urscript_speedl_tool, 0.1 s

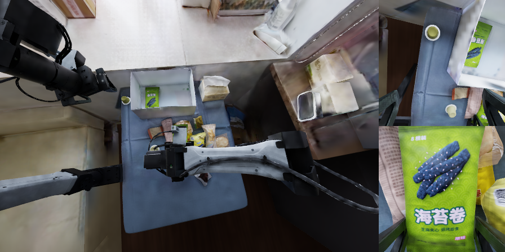R -14 524 11, -1 97 25, 100 0 3, 76. L -290 355 186, 6 98 18, 92 -12 36, 97. Camera 569, 6 98 21, 100 -6 0

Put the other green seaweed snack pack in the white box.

speedl(in_tool([0.000, 0.000, 0.000, 0.00, 0.00, 0.00]), a=5) # right
rq_move(62) # right
speedl(in_tool([0.000, 0.000, 0.000, 0.00, 0.00, 0.00]), a=5) # left
rq_move(1) # left
